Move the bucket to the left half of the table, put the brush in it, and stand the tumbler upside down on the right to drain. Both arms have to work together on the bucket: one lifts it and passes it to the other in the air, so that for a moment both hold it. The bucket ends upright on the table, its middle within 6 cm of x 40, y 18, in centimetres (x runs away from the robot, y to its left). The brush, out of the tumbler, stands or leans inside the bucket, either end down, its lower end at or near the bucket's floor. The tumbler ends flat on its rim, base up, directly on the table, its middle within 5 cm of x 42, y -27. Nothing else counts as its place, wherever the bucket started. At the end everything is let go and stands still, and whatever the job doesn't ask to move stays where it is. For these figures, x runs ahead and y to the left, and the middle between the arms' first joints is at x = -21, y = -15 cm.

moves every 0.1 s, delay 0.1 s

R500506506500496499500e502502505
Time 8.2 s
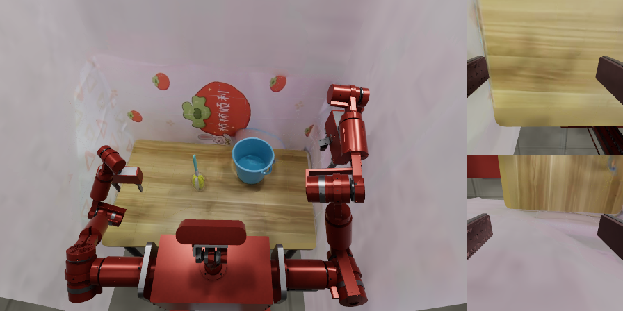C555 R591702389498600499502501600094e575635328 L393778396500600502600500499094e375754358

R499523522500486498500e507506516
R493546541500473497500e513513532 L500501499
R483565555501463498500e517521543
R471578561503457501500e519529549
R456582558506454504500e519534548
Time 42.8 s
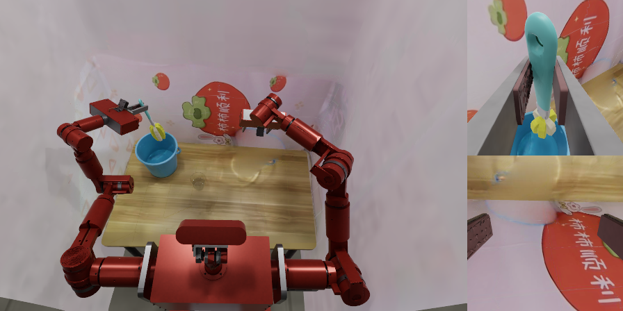C555 R531717436491592538400490499094e581652355 L421693445551542575582501443015e389727374

L471596558476472494490e496531490
L460624557474467497490e496536487
L457622540479470502490e496534486
L468583520488481504490e497522490
L488532506496493502490e499509496
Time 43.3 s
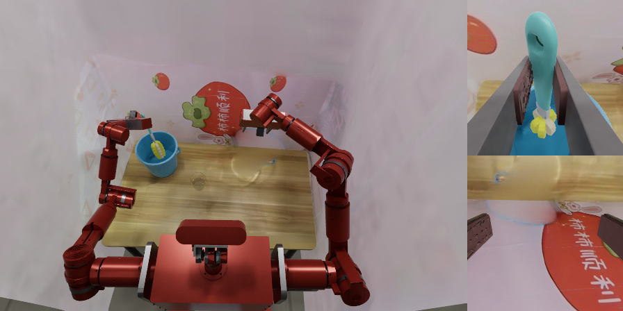C555 R531717436491592538400490499094e581652355 L405745469517568571598483493015e388741369

L498505501
hold
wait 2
L500503500
L500505500
L500505500
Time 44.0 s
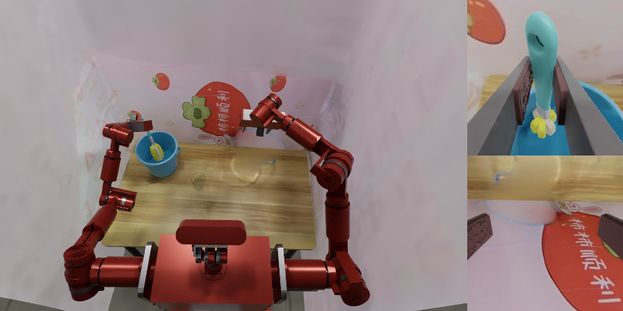C555 R531717436491592538400490499094e581652355 L403749470514569571599484497015e388743368

L500505500
L499504500
L500504500
L500503500
L500503500
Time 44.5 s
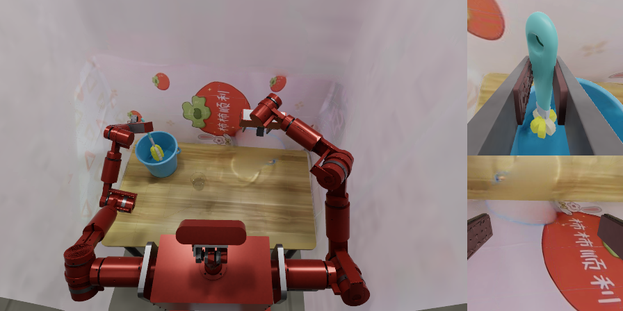C555 R531717436491592538400490499094e581652355 L403752470514569571599484497015e388745367

L500502500
L500502500
L500502500
L500503500
L500503500
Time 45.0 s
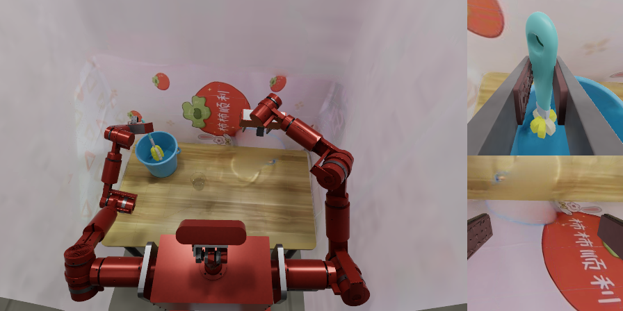C555 R531717436491592538400490499094e581652355 L403753470514569571599484497015e388745367

L500502500
L499502500
L500502500
L500503500
L500503500
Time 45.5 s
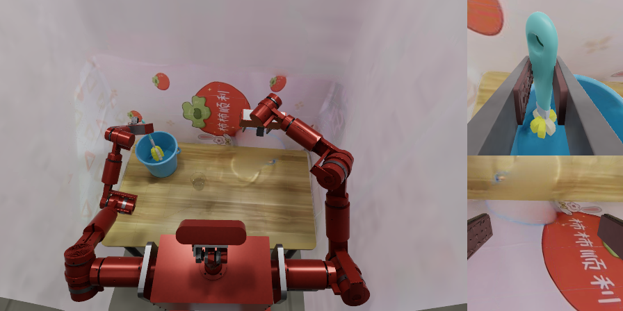C555 R531717436491592538400490499094e581652355 L403754470514569571599484497015e388746366

L500502500
L500501500
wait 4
L500500500499500500533
L500501500499500500533
L500500500500500500522
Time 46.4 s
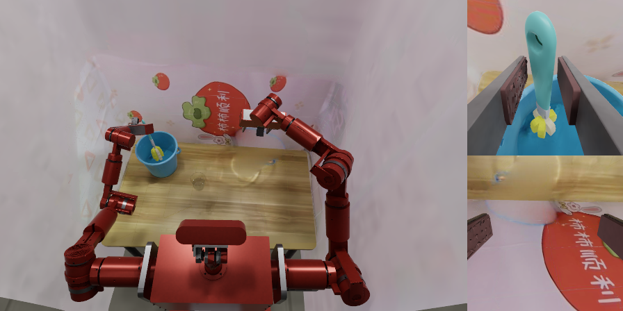C555 R531717436491592538400490499094e581652355 L403755470513569571599484497035e388747366

hold
hold
hold
hold
L500495497500500500531
L499489495500500500531
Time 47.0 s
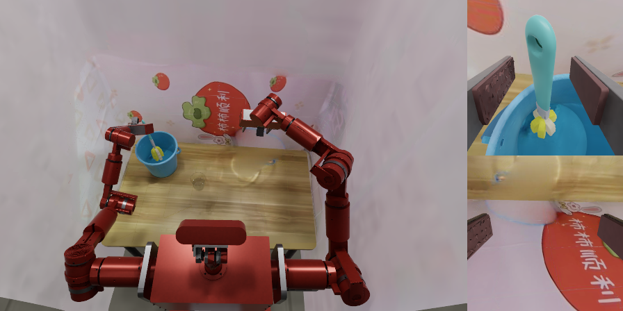C555 R531717436491592538400490499094e581652355 L403755470513570571599484497055e388746366

L499488495500500500515
L499488495500500500516
L499488494500500500516
L499488495500500500505
L498488495
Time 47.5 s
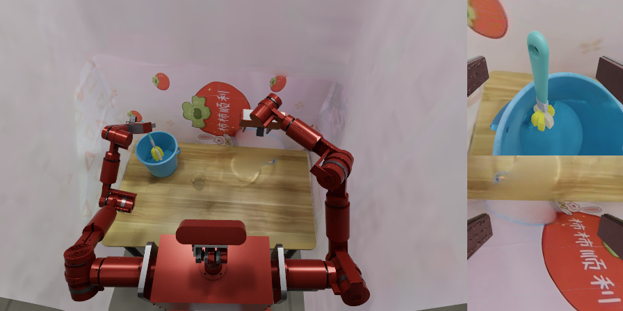C555 R531717436491592538400490499094e581652355 L403749467513570570599485497094e387744367

L499487494
L499488495
L499494497
hold
hold
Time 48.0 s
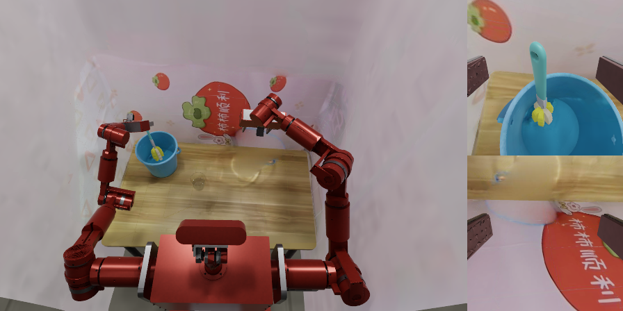C555 R531717436491592538400490499094e581652355 L402743465513570571599485497094e388742368

hold
L519507493498504502500e507504499
L564523471496515507500e524515496
L606535443494527511500e543527491
L619536423494531512500e552530486
L602526422496528509500e549526483
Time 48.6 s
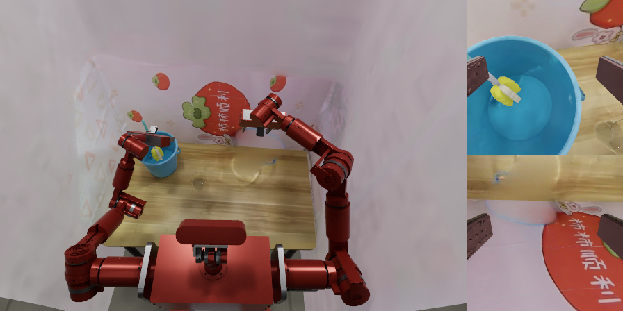C555 R531717436491592538400490499094e581652355 L440755443525577559594497465094e399749365

L563514445498519505500e533516487
L524505478499507501500e513507494
L504502496
hold
hold
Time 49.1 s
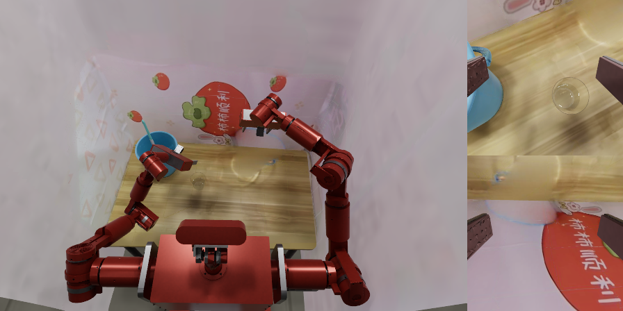C555 R531717436491592538400490499094e581652355 L456758428531579553586500450094e410756360

hold
L503514492500506501500e497511492
L510545474499517502500e491533474
L515565458498523502500e487545459
L512553462498518500500e490536464
L504523482498507500500e496515483
L501504496
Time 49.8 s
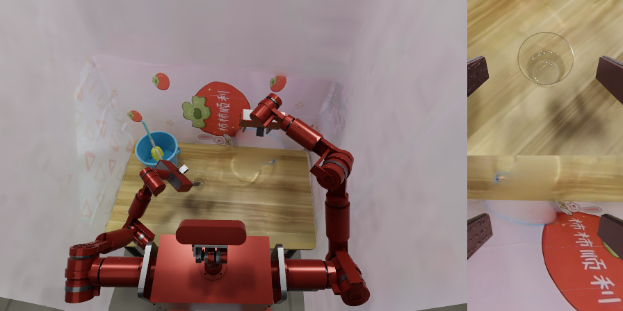C555 R531717436491592538400490499094e581652355 L461780414542581541570501428094e406770348

hold
hold
hold
L501506502
L503511504
L503513504
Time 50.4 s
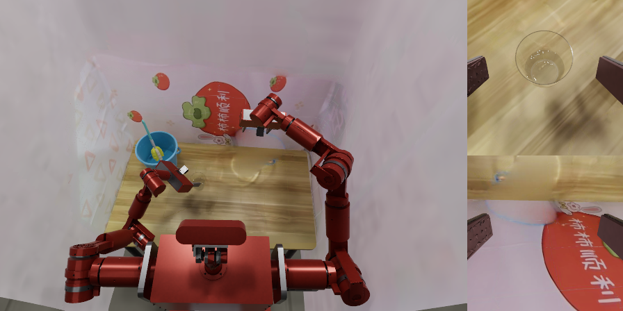C555 R531717436491592538400490499094e581652355 L461781415542581541569500428094e406771347

L502509503e489502499
L503509503e488501500
L504511504
L504512504
L503509503
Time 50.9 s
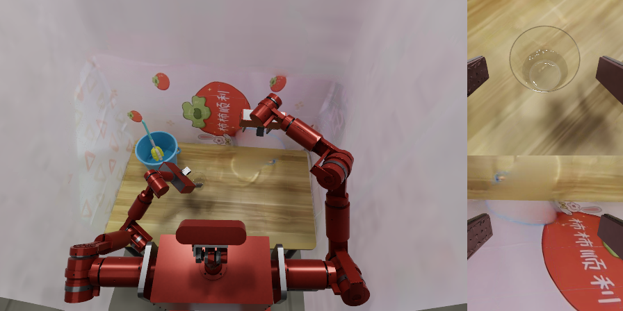C555 R531717436491592538400490499094e581652355 L463787417542581541569500428094e403772346

L503509503
L504511504e493501499
L505512504e493501500
L503509504
L503507504
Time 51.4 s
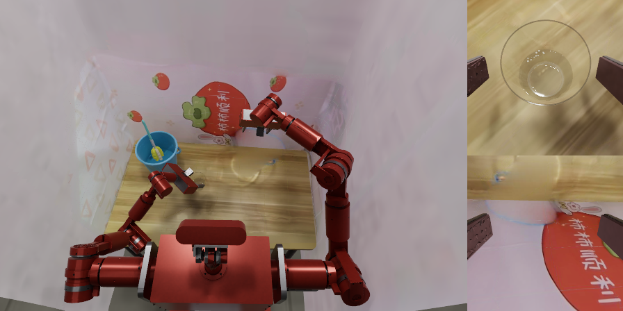C555 R531717436491592538400490499094e581652355 L465793419542581541569501428094e402773345

L504508504
L504508503
L504507503
L503506503e495499501
L502503502e493499502
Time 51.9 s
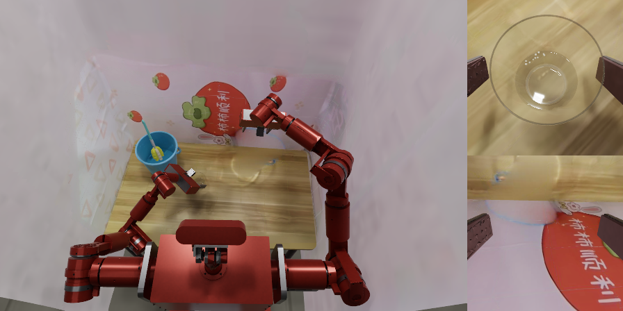C555 R531717436491592538400490499094e581652355 L467797420542581541569501428094e402773345

L500501500500500499460
L500500500500500499460
L500500500500500500460
L500500500500500500460
L500500500500500500460
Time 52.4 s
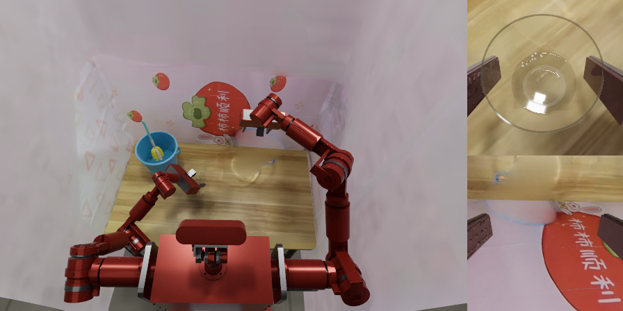C555 R531717436491592538400490499094e581652355 L467798421542581541569500428072e400773345

L500500500500500500460
L500497500
L500494500
L500490500
L500487500
L500486501
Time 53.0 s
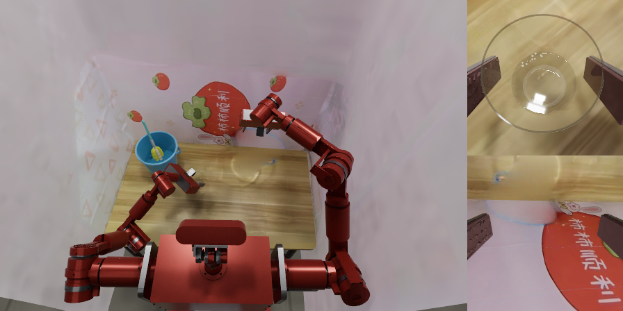C555 R531717436491592538400490499094e581652355 L467796420542581541569501428072e401772346

L501487501
L501493500
Le496498503
Le495498502
hold
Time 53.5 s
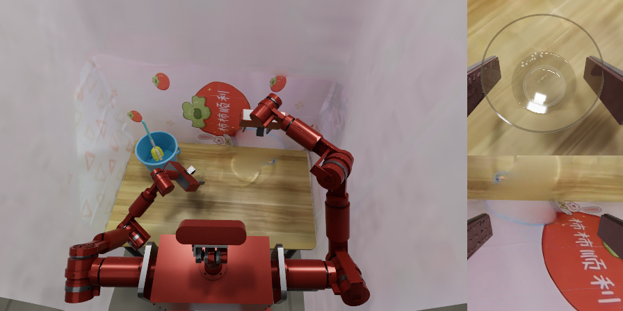C555 R531717436491592538400490499094e581652355 L467792420542581541569500428072e401770348

hold
hold
L501500501e500500500
L502500504502502500490e500500501
L504499508505504501490e499500500
L506498512507505501490e499499501
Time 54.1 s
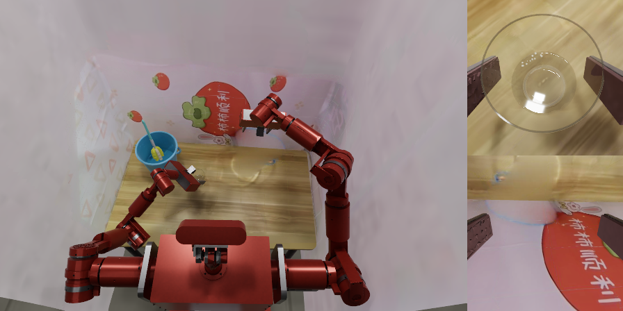C555 R531717436491592538400490499094e581652355 L468791422543580542568502427072e400770349

L508498515509507502490e499499501
L510497518511508503490e499499502
L511496521513509503490e499499502
L512495524515511503490e499499501
L513495525517512504490e498499502
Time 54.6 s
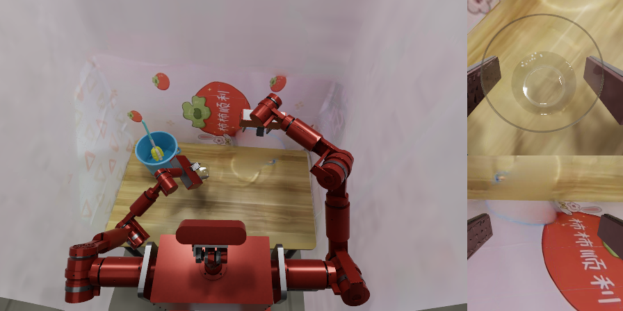C555 R531717436491592538400490499094e581652355 L473790431547573550555521419072e400769349

L514494525519512506490e498498502
L514492526520513507490e499498503
L514491526522514508490e499498503
L515490525523514509490e498498502
L515489523525515510490e498498503
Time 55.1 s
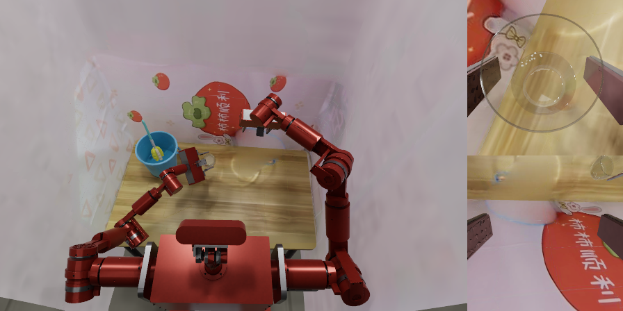C555 R531717436491592538400490499094e581652355 L481786445553557563529558424072e399769350

L515488520526515511490e498498502
L515489518527514512490e498498502
L516488515528514513490e498498502
L515488511529514514490e498498502
L516487507529514514490e498498502
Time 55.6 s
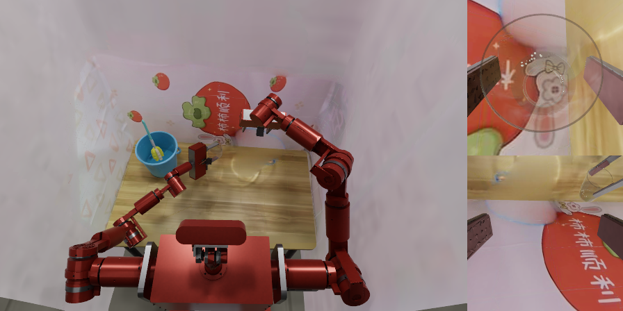C555 R531717436491592538400490499094e581652355 L490779455562534570494592461072e398768351

L516489503529514514490e498498502
L515489500530513513490e497498502
L514491496529513513490e497498502
L514492491529512513490e498498502
L513493488528511511490e498499501
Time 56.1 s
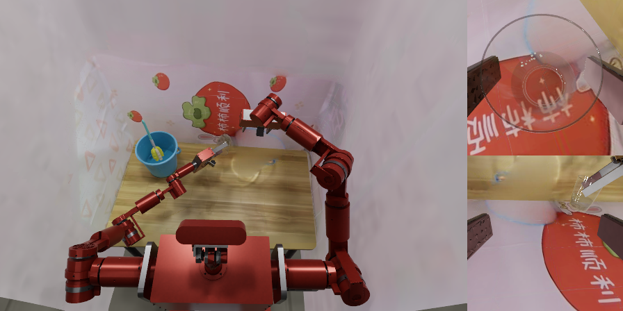C555 R531717436491592538400490499094e581652355 L499773454574512566466591521072e396767352

L512495485528511511490e497498502
L511496483527511510490e498498502
L509497482525510509490e498498502
L507499481524509508490e498498502
L506500480522508507490e498498502
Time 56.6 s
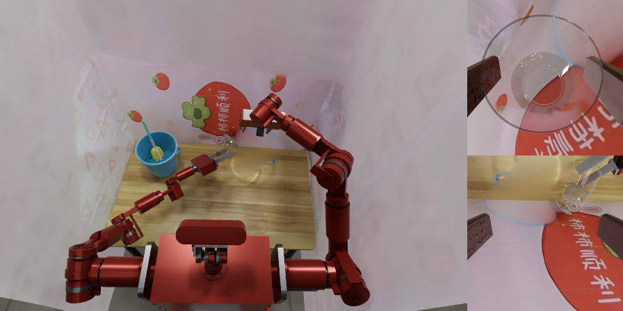C555 R531717436491592538400490499094e581652355 L504771445586496552460560570072e395766353

L505501480519507506490e498499501
L504501482517506504490e499499501
L503501484515506503490e500499501
L501501486513505503490e499499501
L501501488510504502490e498499501
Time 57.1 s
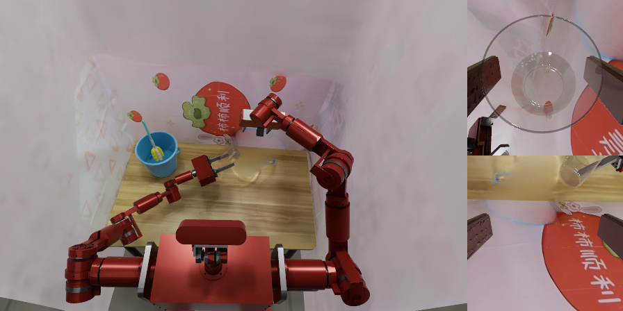C555 R531717436491592538400490499094e581652355 L507771435592489538466528590072e395765354

L501501491507503501490e500500500
L500501496504501501490e499500500
Le499500500
hold
hold
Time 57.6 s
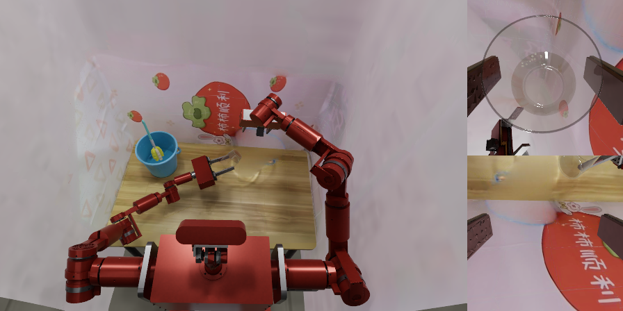C555 R531717436491592538400490499094e581653356 L507772432593488533469519593072e394765354

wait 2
R495513500496502505500e501507506
R482543498487508516500e508523520
R471572495478516527500e515540532
R467581493473522531500e518549534
R473570493474523527500e516548528
R484547495482516517500e512534517
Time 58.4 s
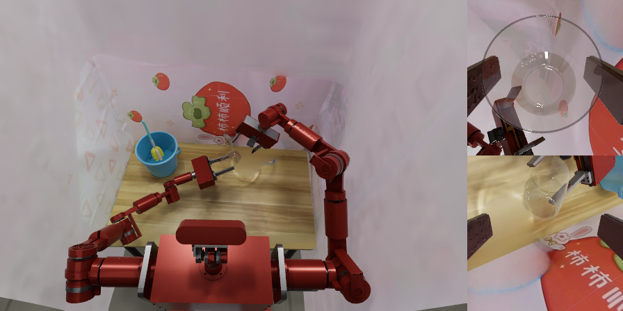C555 R519746434460591513416458533094e586667366 L507772432593488533469519593072e394765354

R494519498493506507500e505514506
R499503500
hold
hold
hold
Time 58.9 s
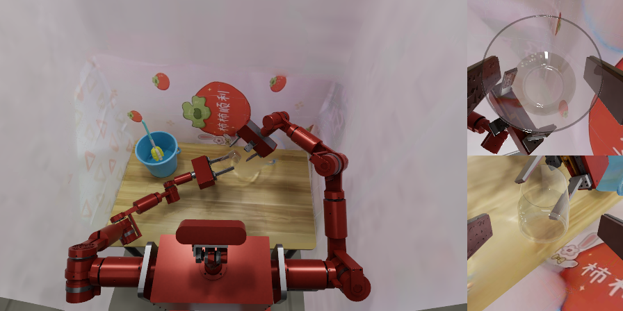C555 R516754433451587508425453546094e589675370 L507772432593488533469519593072e394765354

R498505501
R496510503
R497511503
R497510501
R496508501
R496507501
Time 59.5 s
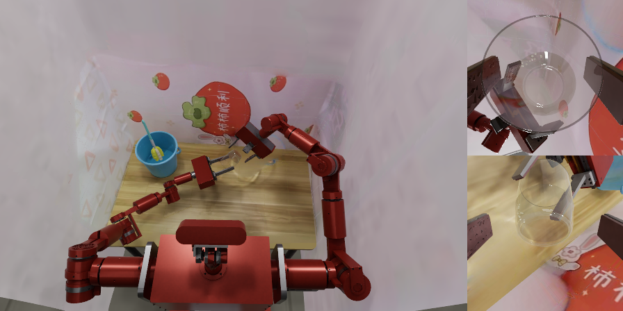C555 R514758434451587508425453546094e588678371 L507772432593488533469519593072e394765354

R497507501
R497507501
R497506501
R497505501
R498504500
